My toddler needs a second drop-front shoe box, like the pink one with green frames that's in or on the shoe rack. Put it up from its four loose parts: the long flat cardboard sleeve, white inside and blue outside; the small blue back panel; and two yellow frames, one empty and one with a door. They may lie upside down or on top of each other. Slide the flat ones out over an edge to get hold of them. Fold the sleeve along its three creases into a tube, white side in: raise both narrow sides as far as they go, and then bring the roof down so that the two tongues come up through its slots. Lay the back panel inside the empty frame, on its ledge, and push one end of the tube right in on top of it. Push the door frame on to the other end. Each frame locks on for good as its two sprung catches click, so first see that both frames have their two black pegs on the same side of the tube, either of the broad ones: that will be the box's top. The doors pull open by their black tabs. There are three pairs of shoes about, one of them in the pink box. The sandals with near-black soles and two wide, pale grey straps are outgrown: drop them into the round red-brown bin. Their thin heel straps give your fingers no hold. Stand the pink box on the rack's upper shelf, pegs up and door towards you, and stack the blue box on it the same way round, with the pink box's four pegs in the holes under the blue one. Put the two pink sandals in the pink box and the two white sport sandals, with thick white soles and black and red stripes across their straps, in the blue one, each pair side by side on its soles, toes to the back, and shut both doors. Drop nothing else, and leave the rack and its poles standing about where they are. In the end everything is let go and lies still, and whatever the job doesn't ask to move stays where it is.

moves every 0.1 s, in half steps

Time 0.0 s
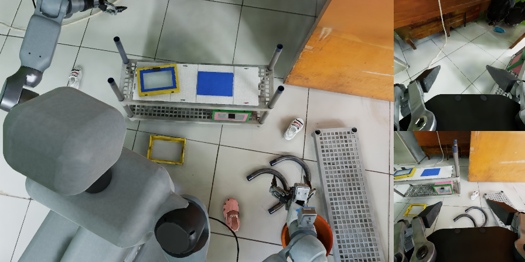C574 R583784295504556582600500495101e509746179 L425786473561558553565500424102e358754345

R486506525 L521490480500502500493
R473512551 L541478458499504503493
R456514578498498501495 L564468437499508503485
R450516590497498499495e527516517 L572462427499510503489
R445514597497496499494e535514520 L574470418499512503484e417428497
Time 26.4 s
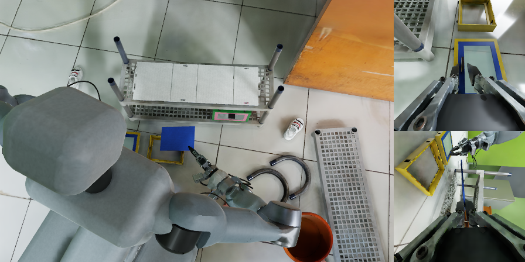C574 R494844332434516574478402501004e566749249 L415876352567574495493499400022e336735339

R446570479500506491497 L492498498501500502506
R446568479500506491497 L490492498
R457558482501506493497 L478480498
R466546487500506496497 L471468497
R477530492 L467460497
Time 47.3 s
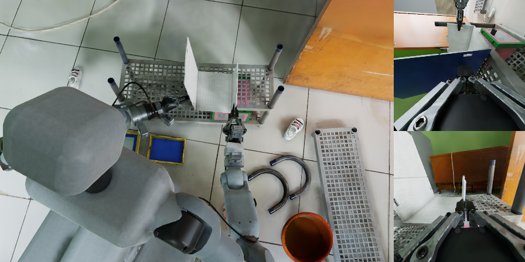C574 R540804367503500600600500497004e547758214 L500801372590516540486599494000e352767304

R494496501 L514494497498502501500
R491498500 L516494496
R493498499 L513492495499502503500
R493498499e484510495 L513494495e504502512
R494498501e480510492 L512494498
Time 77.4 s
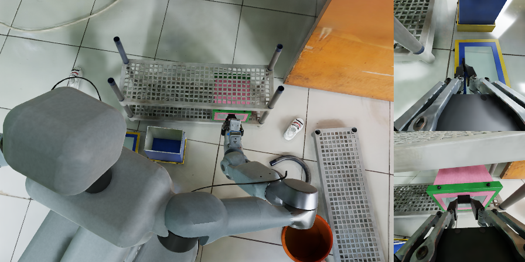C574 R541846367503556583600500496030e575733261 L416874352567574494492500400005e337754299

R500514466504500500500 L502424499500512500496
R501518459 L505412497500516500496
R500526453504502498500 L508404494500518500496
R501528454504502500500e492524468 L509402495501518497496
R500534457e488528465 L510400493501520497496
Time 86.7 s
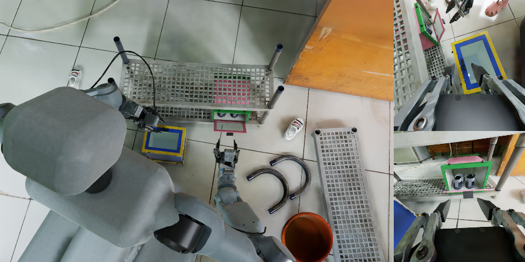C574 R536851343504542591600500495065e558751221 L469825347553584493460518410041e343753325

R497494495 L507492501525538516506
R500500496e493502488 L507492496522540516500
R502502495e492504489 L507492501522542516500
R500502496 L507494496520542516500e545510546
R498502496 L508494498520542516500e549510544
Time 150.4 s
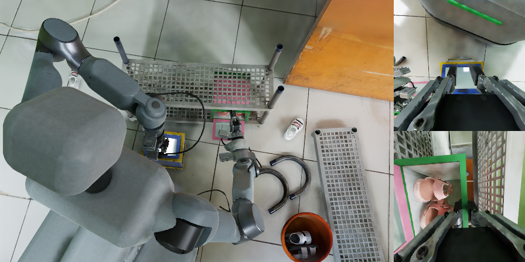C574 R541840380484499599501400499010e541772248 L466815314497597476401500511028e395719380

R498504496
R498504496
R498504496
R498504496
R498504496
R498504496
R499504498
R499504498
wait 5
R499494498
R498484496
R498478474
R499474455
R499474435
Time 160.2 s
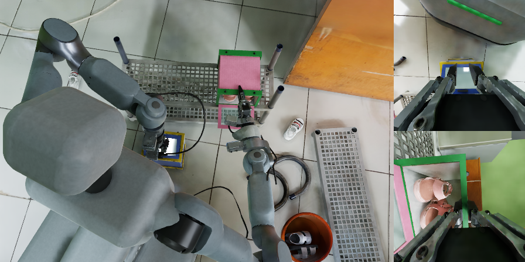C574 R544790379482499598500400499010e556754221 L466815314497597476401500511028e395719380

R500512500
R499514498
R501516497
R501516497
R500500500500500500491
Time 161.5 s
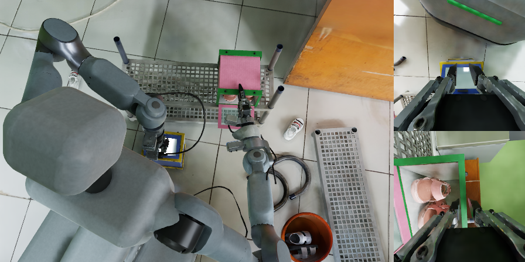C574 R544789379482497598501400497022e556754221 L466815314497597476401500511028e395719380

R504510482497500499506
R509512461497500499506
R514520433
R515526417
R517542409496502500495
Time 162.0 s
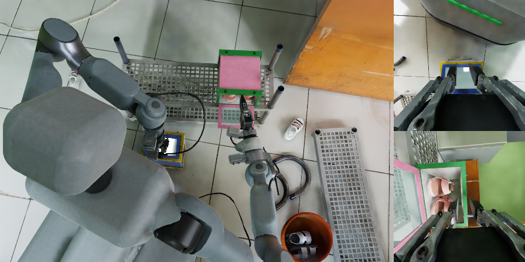C574 R546791366482497598500400497027e557749214 L466815314497597476401500511028e395719380

R518554406496504500495
R518566406496504500491
R520576406493504499493
R521584416493504499490
R517590425493504499493e472516481
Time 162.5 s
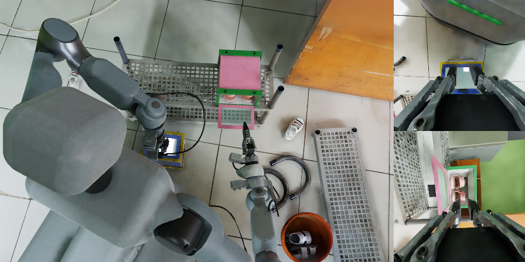C574 R550805345485498599500400498014e555744206 L466815314497597476401500511028e395719380

R513598457496504500492e464542501
R513602482496504500495
R513588502495502498495
R511572508
R507552510497500499495
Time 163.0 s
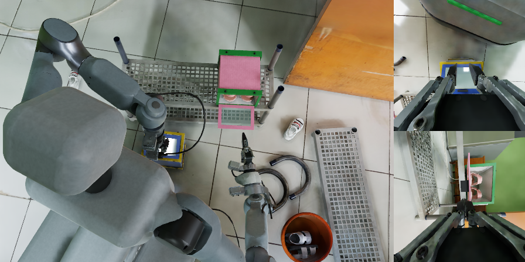C574 R551824343486499599500400499001e548755210 L466815314497597476401500511028e395719380

R506542506
R504526500
R503514496
R501508497
R501508497
R501508497
R501508497
R500508496
R500508496
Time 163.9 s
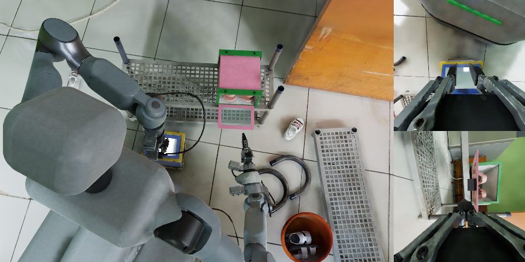C574 R552827344487500599500400500000e547758213 L466815314497597476401500511028e395719380

R499506498
R499506498
R499506498
R501504497
R501504497
R501504497
R501504497
R501504497
hold
R500498513
R501490527
R500468534
R501454531
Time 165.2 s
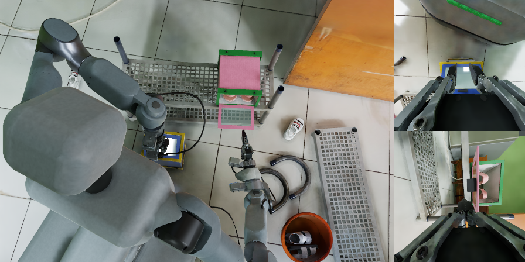C574 R552826348486501599500400501000e548757213 L466815314497597476401500511028e395719380

R501438520
R500430509
R496426509
R496422514
R496422527
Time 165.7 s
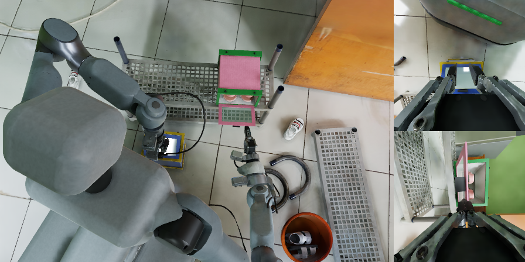C574 R552810351487502599500400502000e553749209 L466815314497597476401500511028e395719380

R496426536
R499434548
R501438556
R502448560
R502458560e493526524
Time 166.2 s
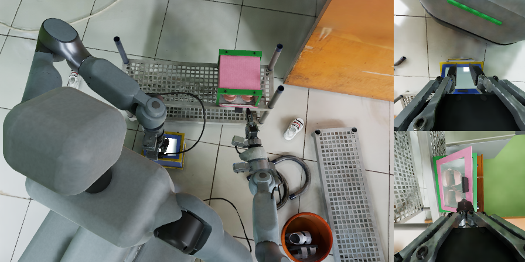C574 R552798362486502599500400502000e556748211 L466815314497597476401500511028e395719380

R501472549e490528524
R503478539
R503486528
R502490521
R500490516
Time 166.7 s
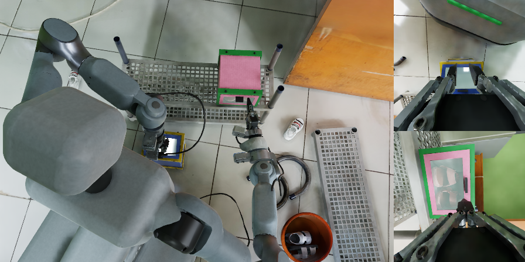C574 R553795370486501599500400501000e555752215 L466815314497597476401500511028e396719380

R500490513
R499494507
R500496504
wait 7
R499502478498498501500 L500504513504500500490
R499504455 L502510529511500499490
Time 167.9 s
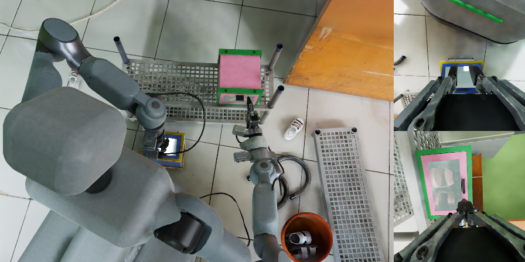C574 R553794369486501599501400501000e555751215 L466816316498598478401500511023e396719380

R485514447485496506500 L504514541515500499500
R466522450473494510500 L505516547517500498500
R445520461468488512500 L504518550518500500515
R436524469463486515500 L504518550518498500515e515478508
R432524475461486516500 L504518550515498499520e513478507
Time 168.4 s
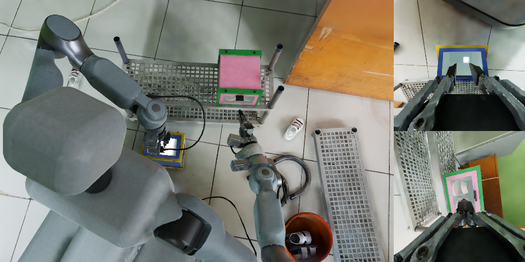C574 R543801358477526594511405529000e561739208 L468820327499600493401500510033e398716381

R430524476461486516500 L505518552515500499512
R431524478460486514500 L503520548511500499510
R434522478462486514500 L504520546506500499505
R434522478463486515500e505510518 L503520539
R436526478461486516500e499522523 L504516534
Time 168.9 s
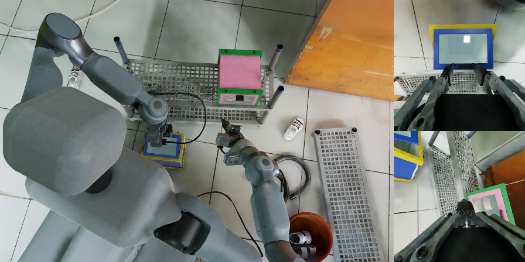C574 R526810351461554575518425563000e564737212 L469825338500600499401500511045e398714382

R438524481461488516500 L502512524
R441522484462488514500 L500510518
R438524481463488515500 L500506509
R440526482463488515500 L499502503
R442532481460488514500
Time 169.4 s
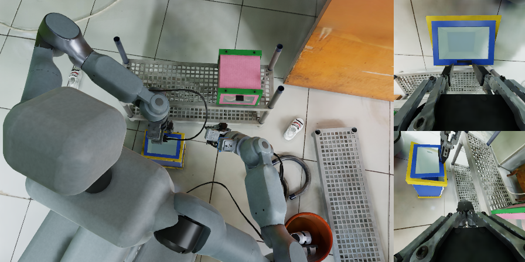C574 R510817345445569547518455588000e563746223 L469826341500600499401500510045e397714382

R445530482460488514500
R444530480460490514500
R444532480458490515500
R442536481461490516500e476542574
R446538484463490515500
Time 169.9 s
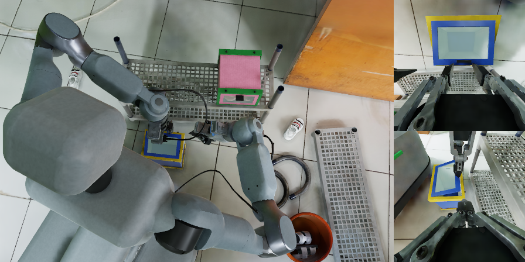C574 R494824339431571514512492599000e560756240 L469826341500600499401500510045e397714382

R462538488477494508500
R477536499489498501500
R487530498e504496516
R490520498e509492513
R501512497
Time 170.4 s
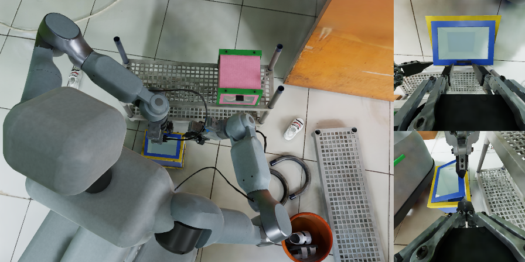C574 R488830339429570507510500599000e558759247 L469826341500600499401500510045e397714382

R501506497
R502502499
R504502500
R504502500
R502502499
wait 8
R499508503500500500506 L499500498
R498514505 L499498494
R498514505 L499498494
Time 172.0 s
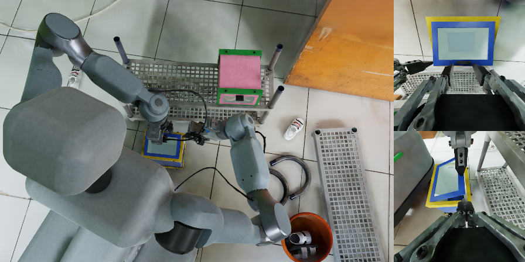C574 R488832339430571507510500599000e558759248 L469826340500600499401500510045e397714382

R498512505 L499498494
R498512505e507494512 L499498494
R497512506e509492513 L500498491
R502506504 L499498494
R501506502 L499498494
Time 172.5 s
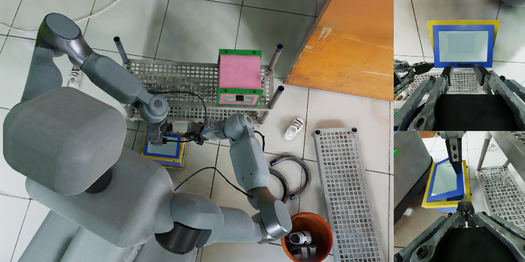C574 R487835340429571507510500599000e558758250 L469826339500600499401500510045e398715382

R503510501 L498498492
R503510501 L499498494501500502495
R502510499 L498498496501500502495
R502510499 L499500498500500500492
R501510497 L500500500500500500492
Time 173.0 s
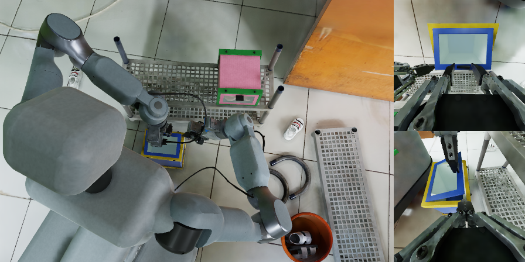C574 R487835341429570508510499599000e558758250 L469826338500600500400500510038e398715382

R503510496 L500500500500500500492
R503510496 L500500500500500500492
R503510496 L500500500500500500492
R503510496 L500500500500500500492
R503510496 L500500500500500500492
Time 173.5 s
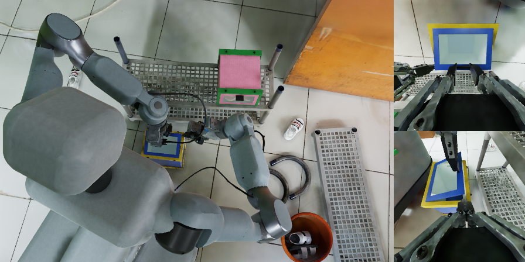C574 R487835341429570508510499599000e558758250 L469826338500600500400500510030e398715382

R503510496 L500500500500500500495
R503510496 L500500500500500500495
R503510496 L500500500500500500506
R503510496
R503510496
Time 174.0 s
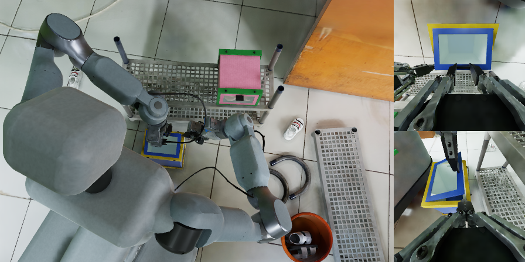C574 R487835341429570508510499599000e558758250 L469826338500600500400500510030e398715382

R503510496
R503510496
R503510496
R503510496
R503510496
R503510496 L500488491496500500500
R503510496 L498478483494500501500
R503510496 L499468473491502500500
R504510495 L498464467489502501500
R504510495 L498466462489500501500
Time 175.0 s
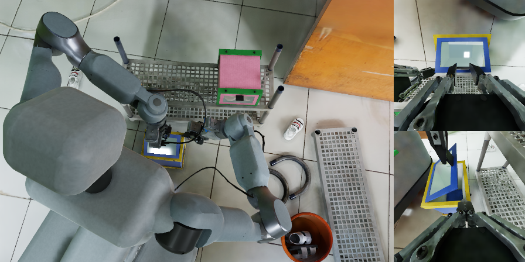C574 R487835341429570508510499599000e558758250 L468820332499600493400500510030e397714382

R505510497 L497468461489500501500
R505510497 L497472456489502501500
R505510497 L497476456489502501500
R505510497 L495482453487502500500
R505510497 L496486450487500500500e507496501
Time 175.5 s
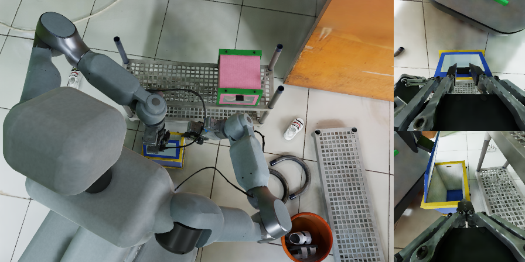C574 R487835340429570508510499600000e558758250 L467815322498599483400500510029e396714382

R505510497 L495492448488500502500e512500501
R505510497 L496496454491502500506
R505510497 L496502459491500500500
R505510497 L496504463491500500506
R505510497 L500500500500500500500
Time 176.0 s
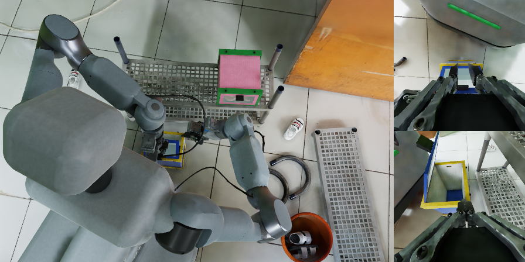C574 R487835340429570508510499599000e558758250 L466815312498597476400500510023e398716381

R505510497 L500500500500500500506
R505510497
R505510497 L500500496498500501506
R505510497
R505510497 L502500499500500500506
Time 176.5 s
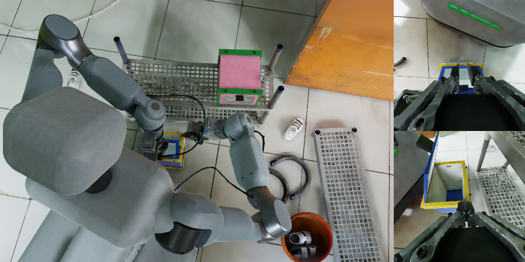C574 R487835340429570508510499599000e558758250 L466815312497597475400500509018e398716381

R505510497
R505510497 L500500500500500500506
R505510497
R505510497 L500498500500500500506
R505510497 L500498500
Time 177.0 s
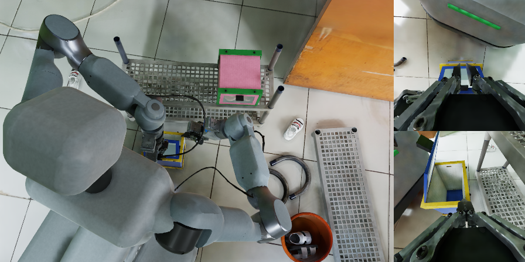C574 R487835340429570508510499599000e558758250 L466815312497597475400500509013e398716381

R505510497 L500500500500500500506
R505510497
R505510497 L501500502500500500506
R505510497
R505510497 L501500502500500500506
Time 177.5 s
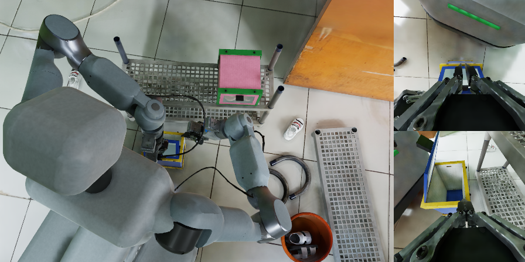C574 R487835340429570508510499599000e558758250 L466815312497597475400500510009e398716381

R505510497
R505510497 L501500502500500500506
R505510497
R505510497 L500498500500500500506
R505510497
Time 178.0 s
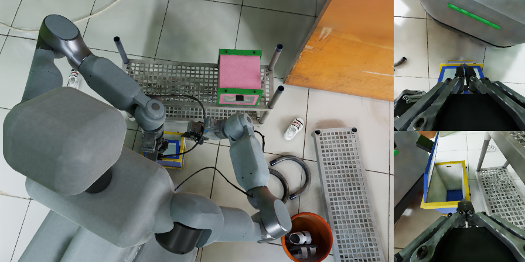C574 R487835340429570508510499599000e558758250 L466815312497597475400500509004e398716381

R505510497 L502498499500500500506
R505510497
R505510497 L500500500500500500506
R505510497
R505510497 L500500500500500500506
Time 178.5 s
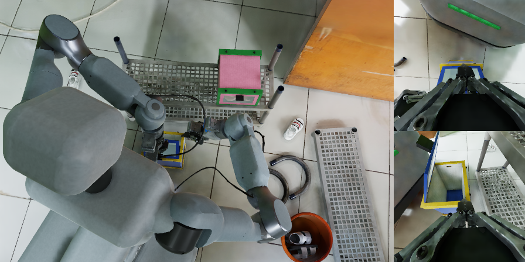C574 R487835340429570508510499599000e558758250 L466815312498597475400500509000e397716381

R505510497
R505510497 L502476512
R505510497 L502452526504500498500
R505510497 L510464553512500496500
R505510497 L510488565517500498500
R505510497 L506500549512500501500
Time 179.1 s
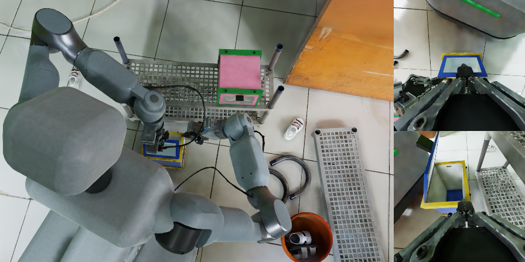C574 R487835340429570508510499599000e558758250 L467809322499598482400500509000e395710382

R505510497 L504504550512498501500
R505510497 L505506565515498499500e505466504
R505510497 L503504553513500500500e506466503
R505510497 L505516547513500500500
R505510497 L507528551513500500500
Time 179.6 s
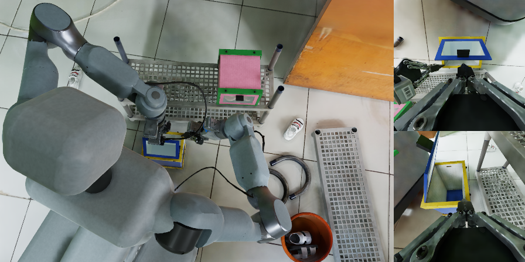C574 R487835340429570508510499599000e558758250 L468812334500600493400500509000e396706383

R505510497 L503542530509498500500
R505510497 L499552503
R505510497 L494534472496500502500
R505510497 L494510463494500501500
R505510497 L497490456491502500500
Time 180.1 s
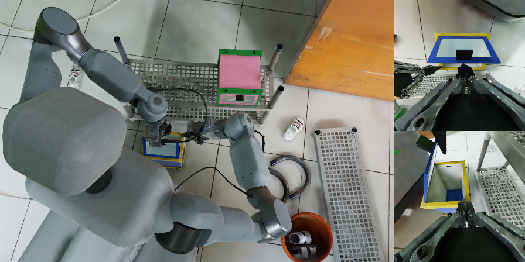C574 R487835340429570508510499599000e558758250 L468818333499600493400500508000e398709383

R505510497 L496484454487502500500
R505510497 L497484456487500500500
R505510497 L497486456487500500500
R505510497 L498492471492500502500
R505510497 L498496474492500502500
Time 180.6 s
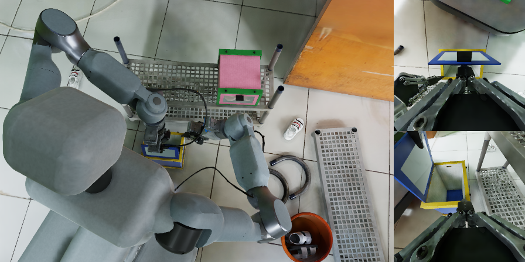C574 R487835340429570508510499600000e558758250 L468816324499599484400500508000e397711382

R505510497 L498496471491500500500
R505510497 L497496472491502500500
R505510497 L498498483
R505510497 L499500485496500500500
R505510497 L500500482
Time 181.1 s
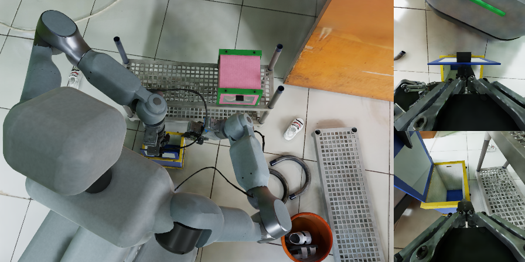C574 R487835340429570508510499600000e558758250 L467815319498598479400500508000e397712382

R505510497 L499500480494500501500
R505510497 L499498480494500501500
R505510497 L500500482496500500500
R505510497 L500500484496500500500
R505510497 L501498488
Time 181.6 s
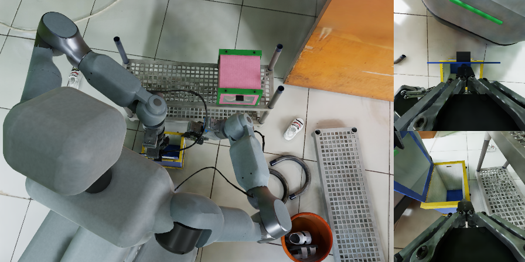C574 R487835340429570508510499600000e558758250 L466815315497597475400500508000e397714382

R505510497 L502498495
R505510497
R505510497
R505510497
R505510497
R505510497
R505510497
R505500497497500499514 L499480512500500500490
R507490496497500499506 L499460523
R508478498 L479466550506500499514
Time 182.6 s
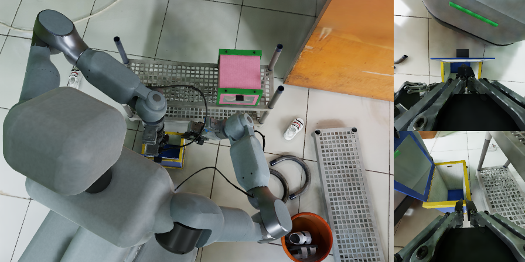C574 R488834339429570506510501599005e559758250 L466811318498597474400500509001e394711382

R508468502 L457482564512500496508
R505470504 L429510572515500499511
R505478504502500499505 L416528572515502499505
R502488504502500499505e514484504 L406542570515500499512
R500494504e514484506 L403548570518500500509
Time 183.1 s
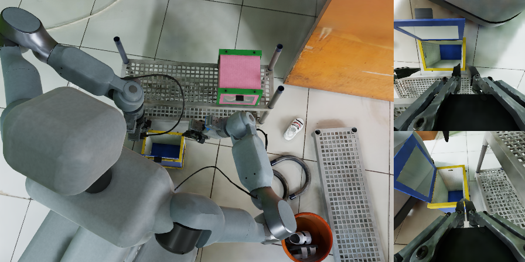C574 R488829340430571507510500599004e561755250 L448816337500599488400501509016e372705377

R496498502500500496505 L401552562516500500513
R491498505500500491505 L402554559515500499508e404502452
R482494509500498482510 L401560557517498498511e407506445
R475492513499496478508 L399564549516498500508
R466488516499496478512 L399566549514500501511
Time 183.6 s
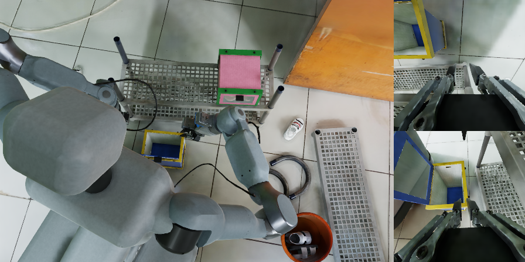C574 R486829341440580506511501599015e561755254 L425830352503600504401502511032e350704366

R466492513498498476509 L400566551514500501507
R463498511499496480510 L395564554516498500510
R457502509500496484506 L394562556516500500507e445502448
R461512507500498491505 L392558560514500501510
R457516505e485510526 L394552565516500500507
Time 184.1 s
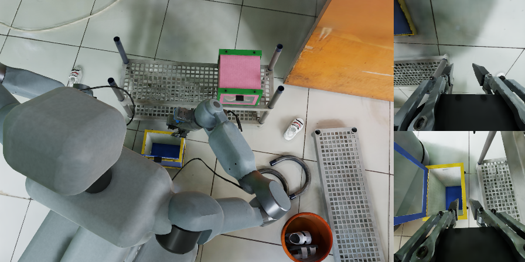C574 R477831344452588504509500600027e558757263 L401845367505598519401503513046e337704354

R467526506 L394544573516502500509
R471528504 L390542570514502501506
R477530503 L389534577516502500509
R480532501 L390530579516502500506
R485534501 L389528582515502503508
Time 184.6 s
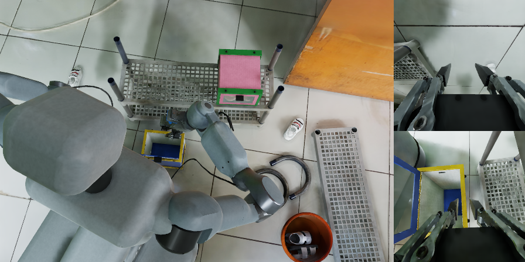C574 R470838345452588504509500600028e554760266 L377854386508595531401503516058e332702348

R483534502 L390524583515504503506
R487530500 L390522583514504501508e495510491
R487524500 L388524583514504501506e501518497
R491516500e482516496 L401520573514502501507
R494512501e482516496 L416516563513502502500
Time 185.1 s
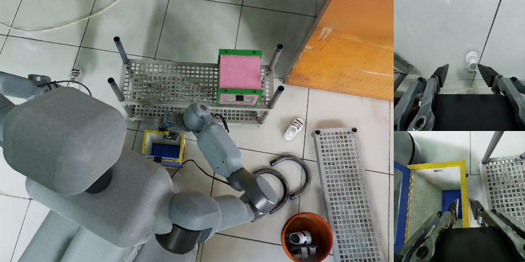C574 R467844344452588504509500600028e550763267 L354860405510590542402502520068e333705348

R496506500500500500472 L440510545508502502500
R499502503501500497472 L452508533506502503500
R499500503500500500482 L474504516
R498498501500500500491 L487502505
R498498501500500500491
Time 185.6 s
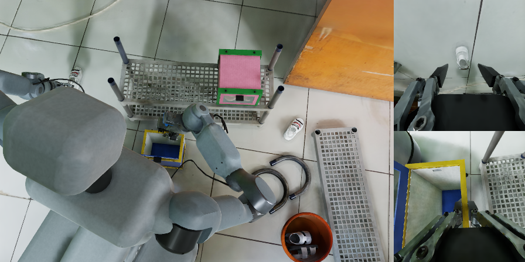C574 R467844345453588504509500600010e549764266 L347861411510588546402500521070e334708350

R498498501500500500491
hold
hold
R501492502 L501516506500492500500
R503486501 L505530513500486500500
R505478502 L508542519500484500500
